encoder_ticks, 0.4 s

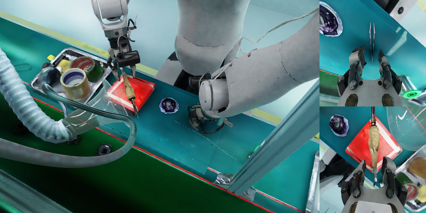R joints -127 -67 91 -137 -76 -27 58, 211 -183 63, 37 35 -86, 69 -73 0, 47. L joints 163 75 -119 -106 65 -24 -2, 224 124 25, -25 -15 -96, -53 85 0, 35. Camera 659 176 736, -49 -24 -84, -45 89 0
598,1282,3086,488,1189,1743,2710,47,3906,2896,691,842,2783,1774,2028,35

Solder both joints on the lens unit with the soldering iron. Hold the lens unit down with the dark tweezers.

619,1281,3072,509,1187,1746,2721,42,3908,2937,724,861,2766,1812,2048,30
